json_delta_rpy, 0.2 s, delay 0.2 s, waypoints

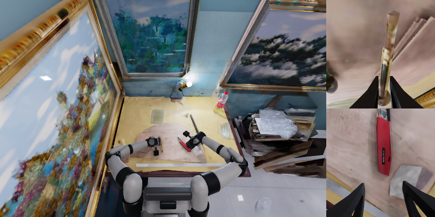R 405 -224 127, 15 14 -98, 64 -77 -1, 49. L 449 107 62, 31 30 -90, -27 94 22, 14. Camera -57 30 1223, 62 -2 -79, -1 -100 2

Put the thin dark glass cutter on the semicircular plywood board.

{"right": {"position": {"x": 0.4, "y": -0.2, "z": 0.6}, "rotation": {"roll": -0.2, "pitch": -0.1, "yaw": -0.6}, "grip": 0.56}, "left": {"position": {"x": -9.5, "y": -25.5, "z": -18.3}, "rotation": {"roll": 0.1, "pitch": 0.2, "yaw": -0.8}, "grip": 0.00}}
